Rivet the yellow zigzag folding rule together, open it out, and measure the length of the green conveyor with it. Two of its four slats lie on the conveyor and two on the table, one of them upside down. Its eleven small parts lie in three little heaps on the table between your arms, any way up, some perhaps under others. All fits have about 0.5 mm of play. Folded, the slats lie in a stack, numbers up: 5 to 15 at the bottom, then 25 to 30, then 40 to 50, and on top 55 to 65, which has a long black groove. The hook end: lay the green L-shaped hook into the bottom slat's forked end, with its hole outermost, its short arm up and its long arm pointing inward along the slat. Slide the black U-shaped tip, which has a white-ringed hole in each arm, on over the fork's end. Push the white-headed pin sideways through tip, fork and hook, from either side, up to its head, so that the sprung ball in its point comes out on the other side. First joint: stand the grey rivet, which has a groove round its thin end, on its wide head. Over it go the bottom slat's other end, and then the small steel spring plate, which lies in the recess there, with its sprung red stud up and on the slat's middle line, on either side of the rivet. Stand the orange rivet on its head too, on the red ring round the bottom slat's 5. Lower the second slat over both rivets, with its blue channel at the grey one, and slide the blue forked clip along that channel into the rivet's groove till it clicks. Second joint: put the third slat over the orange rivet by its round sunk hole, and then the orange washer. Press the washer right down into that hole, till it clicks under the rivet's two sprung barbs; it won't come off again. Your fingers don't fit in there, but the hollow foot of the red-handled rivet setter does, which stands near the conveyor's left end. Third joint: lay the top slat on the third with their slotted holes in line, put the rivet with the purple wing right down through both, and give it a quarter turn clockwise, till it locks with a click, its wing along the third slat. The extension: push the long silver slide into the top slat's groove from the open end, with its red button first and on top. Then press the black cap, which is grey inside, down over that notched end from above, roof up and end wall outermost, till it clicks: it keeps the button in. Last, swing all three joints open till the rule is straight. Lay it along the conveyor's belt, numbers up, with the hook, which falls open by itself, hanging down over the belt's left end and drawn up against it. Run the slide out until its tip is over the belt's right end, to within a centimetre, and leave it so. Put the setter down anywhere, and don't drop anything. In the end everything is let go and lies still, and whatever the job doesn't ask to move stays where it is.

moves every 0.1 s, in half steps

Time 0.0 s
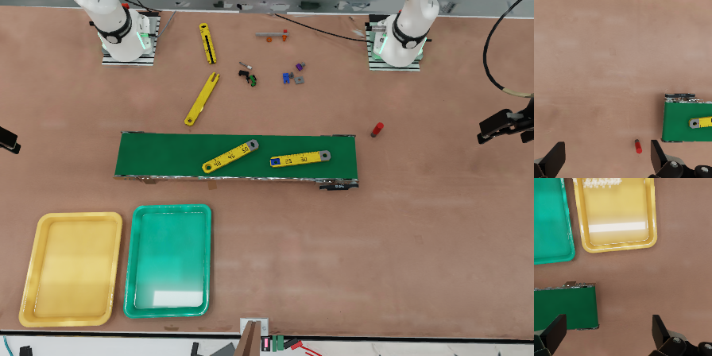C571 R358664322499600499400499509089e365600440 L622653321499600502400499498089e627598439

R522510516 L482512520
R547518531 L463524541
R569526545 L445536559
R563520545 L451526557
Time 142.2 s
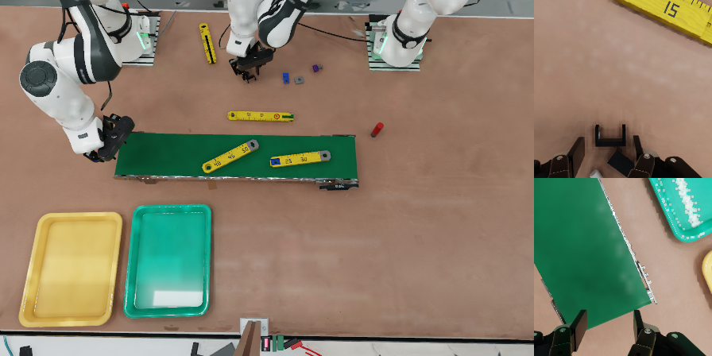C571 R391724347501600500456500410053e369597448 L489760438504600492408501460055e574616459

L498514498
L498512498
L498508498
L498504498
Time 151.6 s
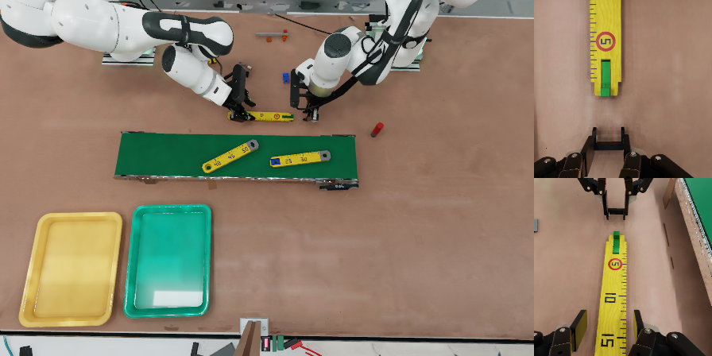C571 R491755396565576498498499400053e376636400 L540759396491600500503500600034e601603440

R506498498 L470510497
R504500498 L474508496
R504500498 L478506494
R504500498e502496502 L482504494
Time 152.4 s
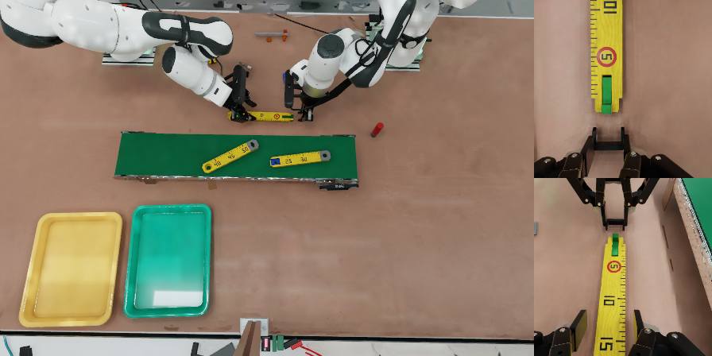C571 R492755396566576498497500400053e376636400 L535760395491600499503501600034e599604439

L504502496
L506500498
L504498500
L502496502
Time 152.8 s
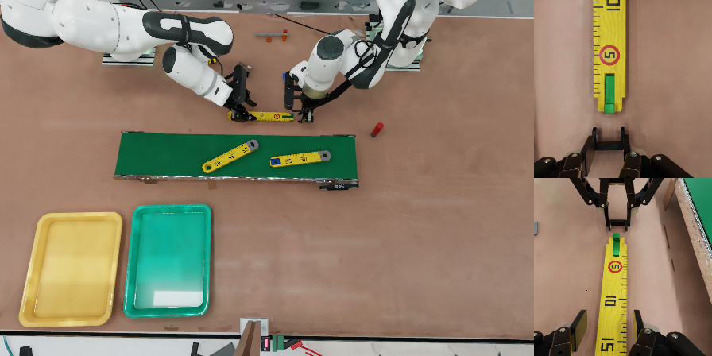C571 R492755396565576498497500400053e376636400 L536761395492600499503501600034e598605439

L502496504
L502496502
L502496502
L500496502
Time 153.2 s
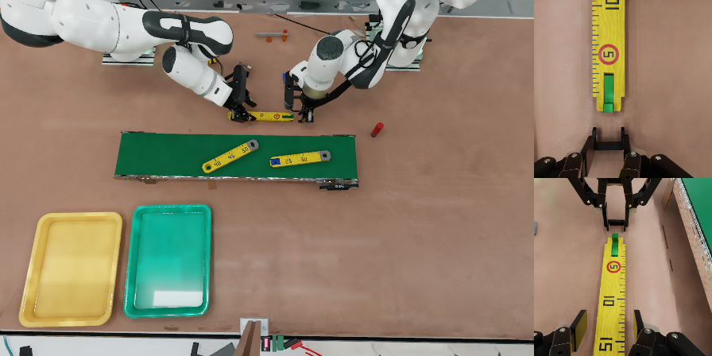C571 R492755396565576498497500400053e377635400 L536761395492600499503501600034e598605439

L500496502
L500496502
L500496502
L502496502
L502496500
L502496500
L502496500
L502496500
L502496500
L502496500
L502496500
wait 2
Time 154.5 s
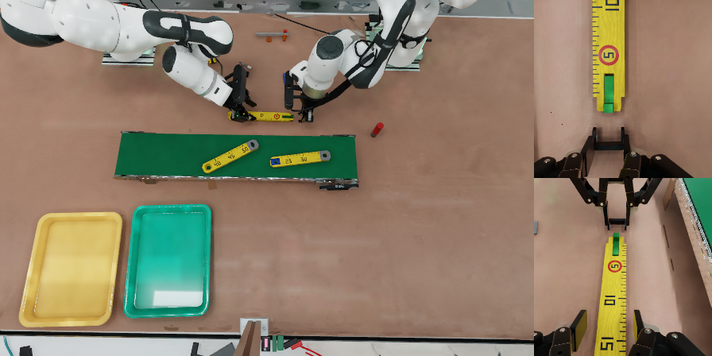C571 R492755396565576498497500400053e377635400 L536760395492600499503501600034e599605439

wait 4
R506508500
R512514500
R512514500
R518518500
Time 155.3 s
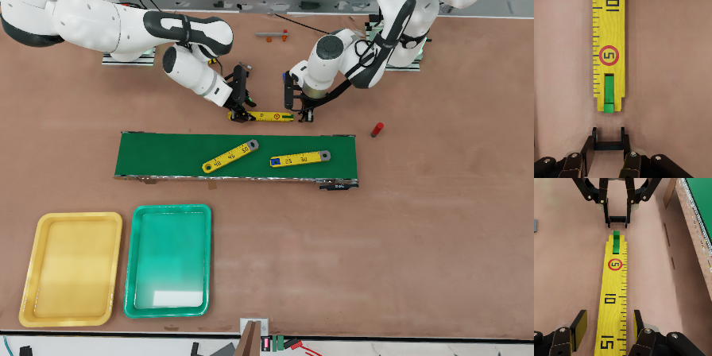C571 R492756396565576498498500400053e377635400 L536760395492600499503501600034e599604439

R524520498
R528522495
R528518493e524522492
R530520491e524524492
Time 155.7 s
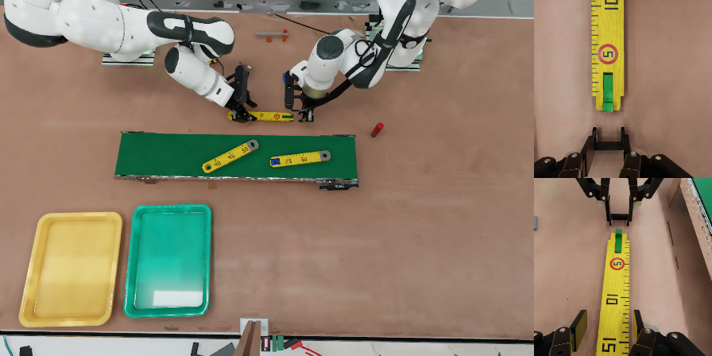C571 R493757397564576498498499400053e379636400 L536760395492600500503501600034e599604439

R530522491
R526520492
R526516492
R526514492
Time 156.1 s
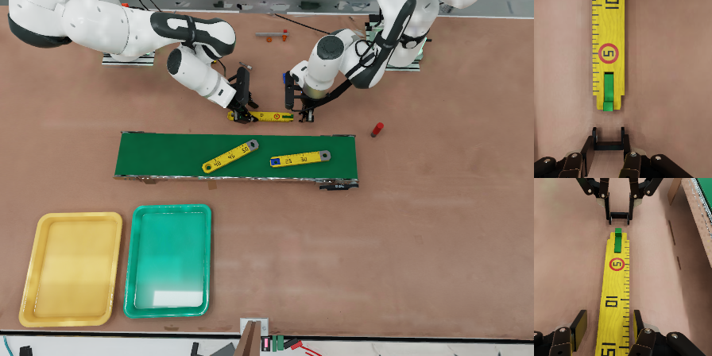C571 R494759397564577498498499400053e381636400 L536760395492600500503501600034e599604439

R524514492
R522514492
R520514494
R520512494
R520512494
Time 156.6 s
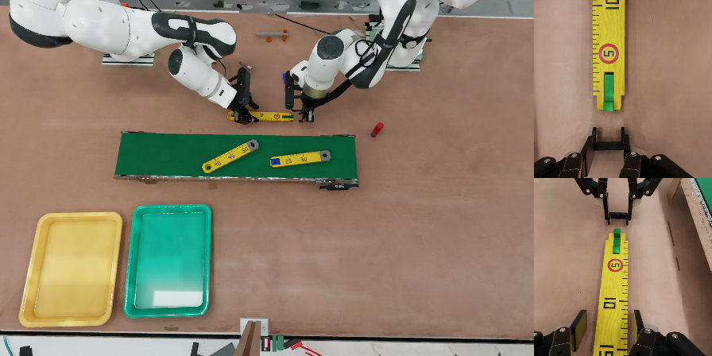C571 R495759396564577498498499400053e382637400 L536760395492600499503501600034e599604439

R520512496
R516512498
R510510500
R504506500
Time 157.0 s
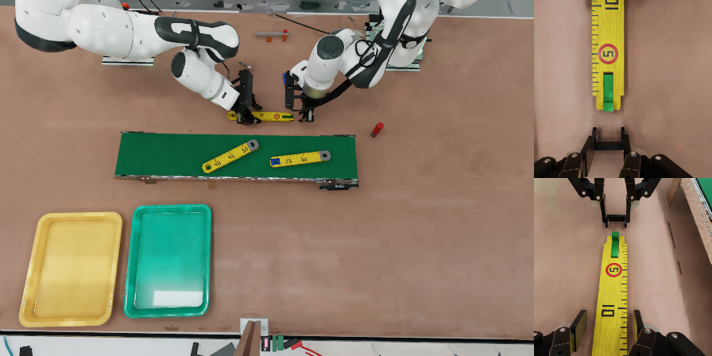C571 R497760396565576499497501400053e383639399 L536760395492600499503501600034e599604439

hold
R496498498
R496496498
R496496498
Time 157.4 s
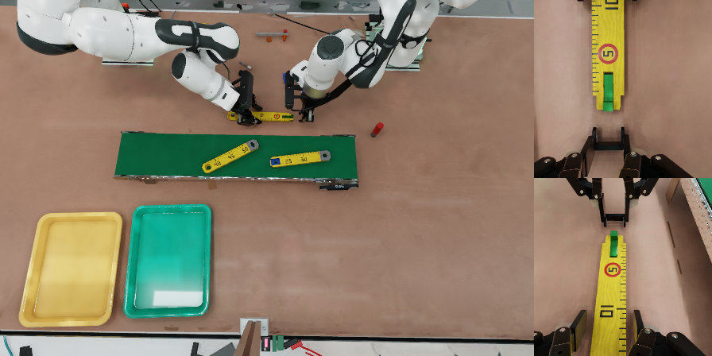C571 R497761396565576498497500400053e383640398 L536760395492600499503501600034e599604439

R496496500
R496496502
R496496502
R496496502
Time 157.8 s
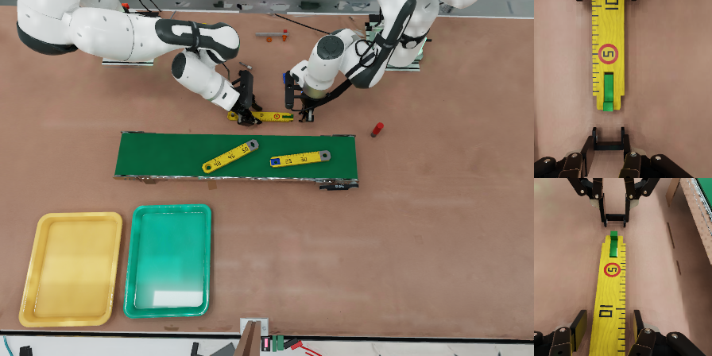C571 R497761396565576498497500400053e383640398 L536760395492600499503501600034e599604439

R496496502
R496498502
R496498502
R496498502
R496500502
R496500504
R496500504
R496500504
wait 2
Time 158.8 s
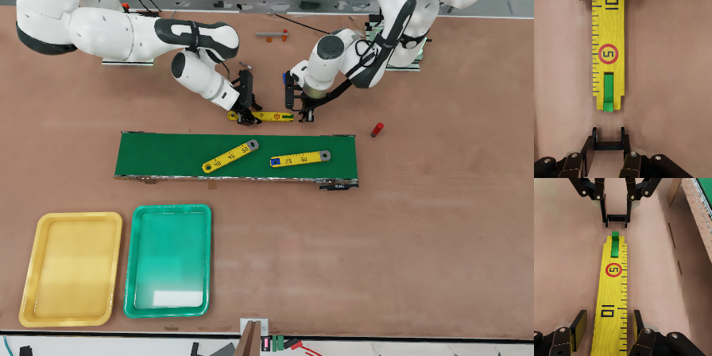C571 R497761396565576498497500400053e382640398 L536760395492600499503501600034e599604439

hold
hold
R498498498500500500460
R498498498500500500460
R498500498500500500460
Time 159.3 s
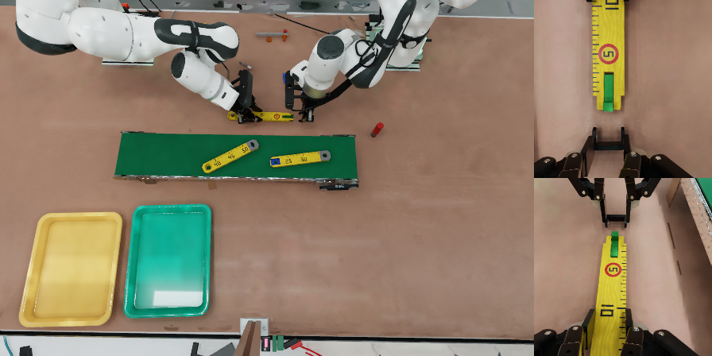C571 R497761396565576498497500400035e382640398 L536760395492600499503501600034e599604439

R498500500500500502465
R500500500500500502466
R500500502500500502466
hold
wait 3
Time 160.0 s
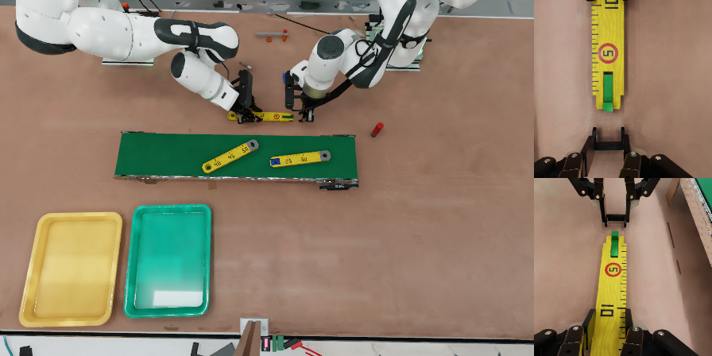C571 R497760396565576498497500400034e382640398 L536760395492600499503501600034e599604439

R500504500
R500508500
R500514498
R500518498
R500518498
R500516498
R500516498
R500516498
R500516498
R500516496
R500516496
R500516496
R500516496 L492502502
R500516496 L486504502502502500490
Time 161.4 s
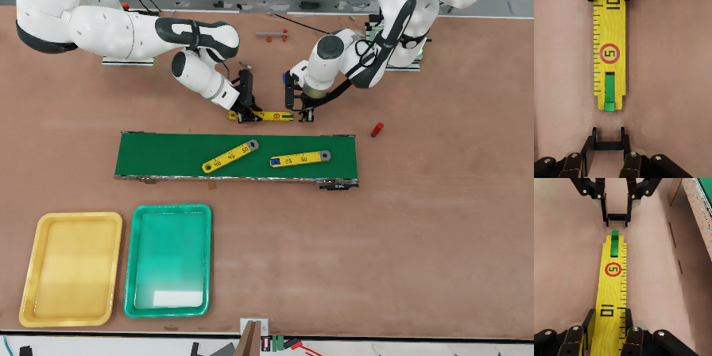C571 R497761396565576498497500400034e383640399 L536760395492600499503501600034e599604439

R500516496 L482504502
R500516496 L480504502502502498490
R500516496 L480506498
R500516496 L478508496
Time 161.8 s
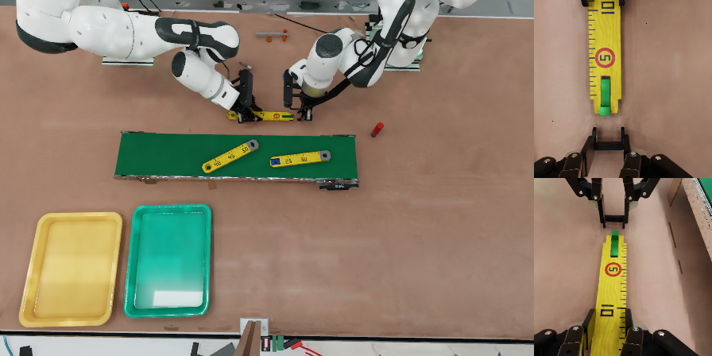C571 R497761396565576498497500400034e383640399 L535760396492600500504501600034e599604439

R500516496 L478508496
R500516496 L478510496
R500516496 L480512496
R500516496 L480512498
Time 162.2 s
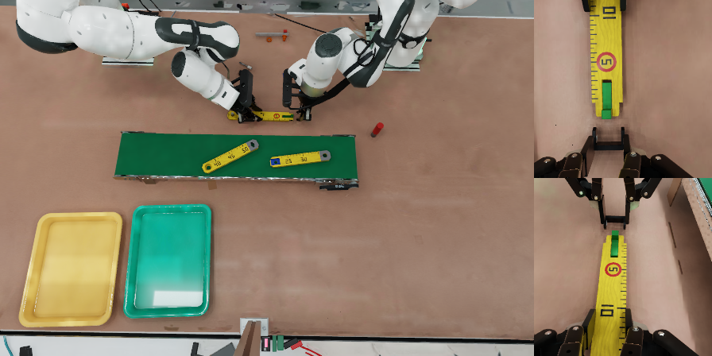C571 R497761396565576498497500400034e383640399 L534759396491600499504501600034e599604439

R500516496 L482514498
R500516496 L484514498
R500516496 L484514498
R500516496 L484514498
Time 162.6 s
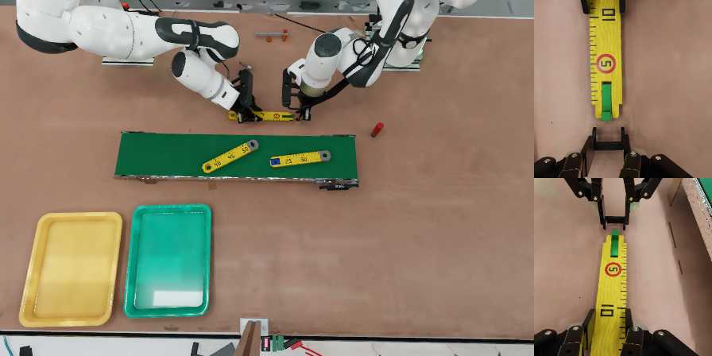C571 R497761396565576498497500400034e383640399 L533759396491600500505501600034e598605439

R500516496 L486514498
R500516496 L490514496
R500516496 L496510494
R500516496 L502506494
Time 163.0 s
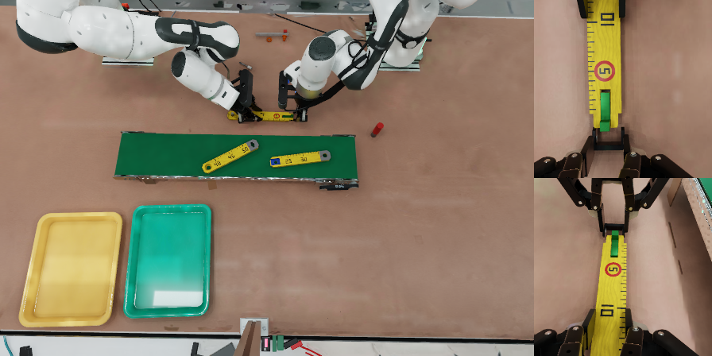C571 R497761396565576498497500400034e383640399 L531761396493600501504499600034e596606438

R500516496 L504500496
R500516496 L504498496
R500516496 L504498496
R500516496 L504498496
R500516496 L502498498
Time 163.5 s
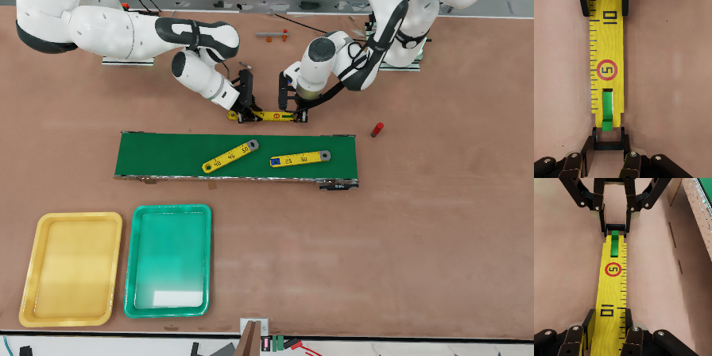C571 R497761396565576498497500400034e383640399 L532761395493600501504499600034e596606438

R500516496
R500516496
R500516496
R500516496
R500516496
R500516496
R500516496
R500516496
R500516496
R500516496
R500516496
R500516496
R500516496
R500516496
R500516496 L502498502
R500516496 L504498502
R500516496 L504498502
R500516496 L504498502
R500516496 L504498502
R500516496 L504498502
R500516496 L504498502
R500516496 L504498502
R500516496 L502498502
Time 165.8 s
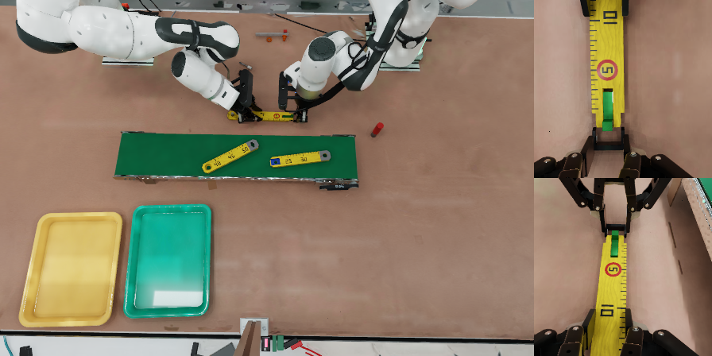C571 R497761396565576498497500400034e383640399 L532761395493600500504500600034e596606438

R500516496 L502498502
R500516496 L502498502
R500516496 L502498502
R500516496 L502498502
R500516496
R500516496
R500516496
R500516496
R500516496
R500516496 L494498500
R500516496 L488498500
R500516496 L482500500
R500516496 L484500500
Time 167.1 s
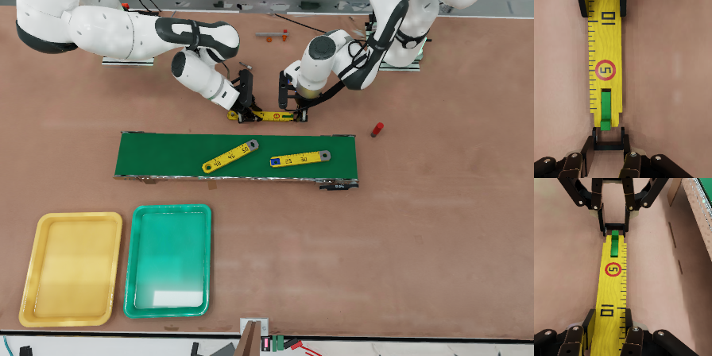C571 R497761396565576498497500400034e383640399 L531761396493600500504500600034e596606438

R500516496 L486500498
R500516496 L488500496
R500516496 L488500496
R500516496 L488500496
R500516496 L488500496
R500516496 L488500496
R500516496 L488500496
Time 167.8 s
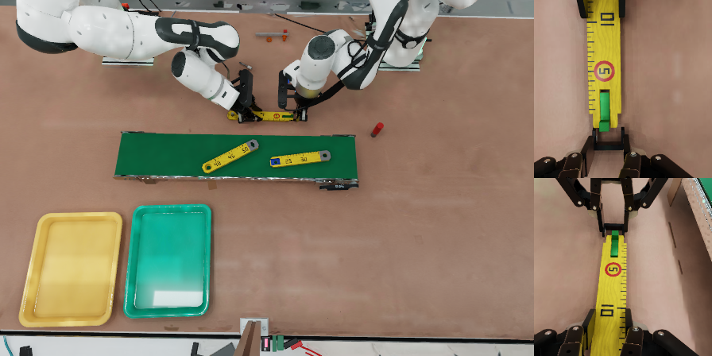C571 R497761396565576498497500400034e383640399 L531761396493600500504500600034e596606438

R500516496 L488500496
R500516496 L488502496
R500516496 L488502496
R500516496 L488502494
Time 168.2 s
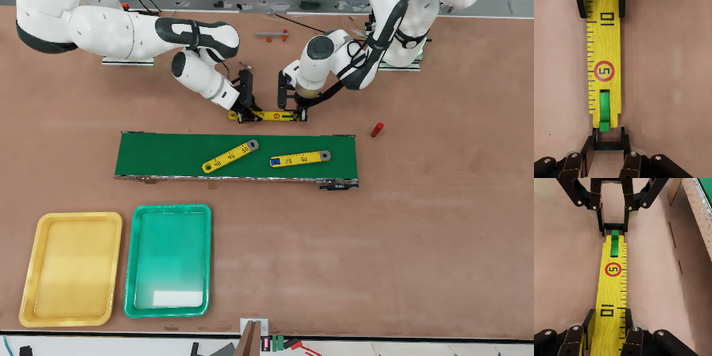C571 R497761396565576498497500400034e383640399 L531761396494600501504500600034e596606438

R500516496 L488502494
R500516496 L496502494
R500516496 L502502494
R500516496 L508502494
R500516496 L514502494
R500516496 L518502494
R500516496 L518502494
R500516496 L518502494
R500516496 L512502494
R500516496 L506502496
R500516496 L504502496
R500516496 L506504498
R500516496 L508504502
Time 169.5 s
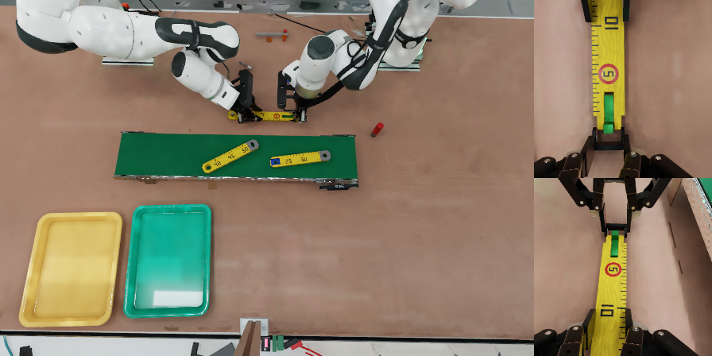C571 R497761396565576498497500400034e383640399 L531760395493600500504500600034e596606438

R500516496 L510506502
R500516496 L510506502
R500516496 L510506502
R500516496 L510506502
R500516496 L510506502
R500516496 L510506502
R500516496 L510506502
R500516496 L506504502
R500516496 L502504504
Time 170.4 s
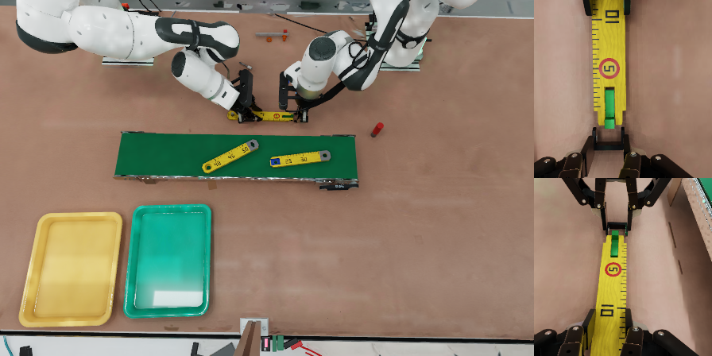C571 R497761396565576498497500400034e383640399 L532761395493600500504500600034e596606438

R500516496 L498502504
R500516496 L498500504
R500516496 L498500504
R500516496
